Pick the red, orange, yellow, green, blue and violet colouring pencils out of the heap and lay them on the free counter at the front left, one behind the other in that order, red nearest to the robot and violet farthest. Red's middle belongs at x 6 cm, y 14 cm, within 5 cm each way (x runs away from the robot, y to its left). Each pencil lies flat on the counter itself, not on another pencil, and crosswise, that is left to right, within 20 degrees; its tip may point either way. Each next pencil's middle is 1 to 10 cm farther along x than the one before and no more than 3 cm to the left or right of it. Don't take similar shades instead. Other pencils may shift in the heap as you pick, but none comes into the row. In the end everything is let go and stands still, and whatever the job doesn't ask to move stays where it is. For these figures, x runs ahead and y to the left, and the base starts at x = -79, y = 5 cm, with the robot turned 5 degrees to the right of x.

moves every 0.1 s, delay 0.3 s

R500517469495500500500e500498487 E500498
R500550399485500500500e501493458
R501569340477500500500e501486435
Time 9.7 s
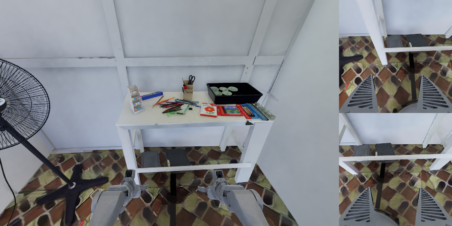C536 R560713348497587550600502503119e554607227 L452709350500585552600500501119e441608228 E500536

R500545387484500500500e501489456
R500525424489500500500e500491472
R500511462495500500500e500495486
R500505481
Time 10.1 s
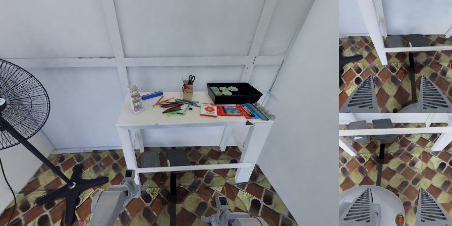C536 R561732306497595530600502503119e554605215 L452709350500585552600500501119e441608228 E500536

R499500497
hold
hold
L504497504501501500500e499500502
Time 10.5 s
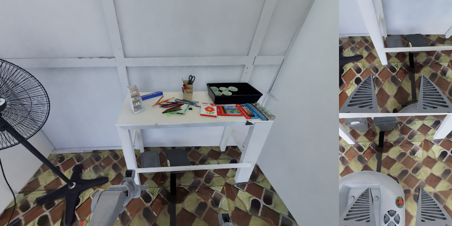C536 R561735297497597526600502503119e554603210 L452709350500585552600500501119e441608229 E500536

L515489517503503499500e498501509
L531476534505507497500e496501519
L545462549508511496500e494500530
L559449558510514495500e491499538
L569438562511517495500e490496547
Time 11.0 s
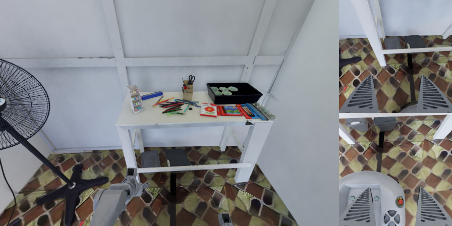C536 R560735297497597526600502503119e554603209 L459705356504583555600498496119e440608233 E500536

L576429560512520496500e489492554
L581422553512523497500e487487559
L582421542511525499500e486481562
L577424529511526502500e485474564
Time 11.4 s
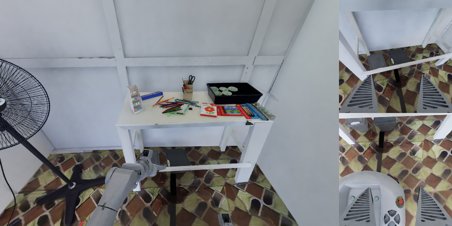C536 R560735297497597526600502503119e554603209 L488683379524574563595493471119e437606250 E500536

L569431516510527504500e484467563
L556443504508527507500e483460562
L539456495507525511500e483453559
L519470490505523514500e482447554
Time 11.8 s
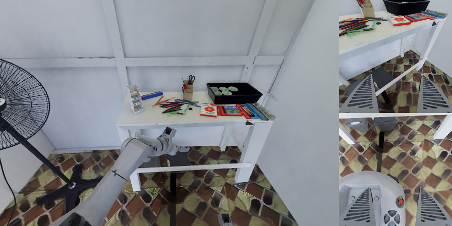C536 R560735297497596526600502503119e554603209 L523655388548566558577500436119e431596273 E500536

L497483489502521517500e482441549
L475492491500518519500e482437542
L454497494499514520500e481435534
L436499497497509520500e480434526
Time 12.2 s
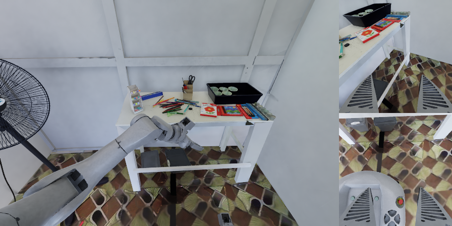C536 R560735297497596526600502503119e554603209 L536646379554574541547513413119e425577294 E500536

L421498500495505520500e480434518
L410493501494501520500e480435511
L405488501494497518500e480438504
L406483498494494516500e480442498
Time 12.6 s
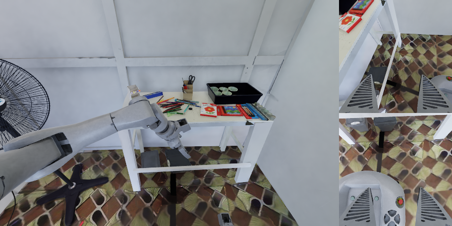C536 R560735297497596526600502503119e554603209 L514650372536590526527516405119e417553305 E500536

L409479495493492514500e481447493
L416475491493491511500e482453489
L426474488493490508500e483459486
L436475485493490506500e485465485
